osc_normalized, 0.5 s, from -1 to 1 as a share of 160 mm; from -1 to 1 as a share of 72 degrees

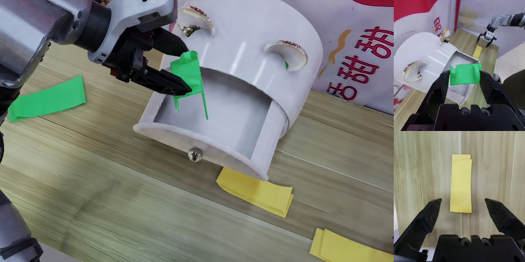R 238 -276 66, 0 43 -90, 100 1 0, 82. L 310 114 317, 23 -75 -63, -90 -41 16, 50. Camera 110 16 711, 32 13 -94, 39 -92 0

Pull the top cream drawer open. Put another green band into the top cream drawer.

[-0.012, 0.066, -0.212, 0.000, 0.001, 0.001, -1.00, 0.014, 0.005, -0.211, 0.069, 0.025, 0.026, 0.76]
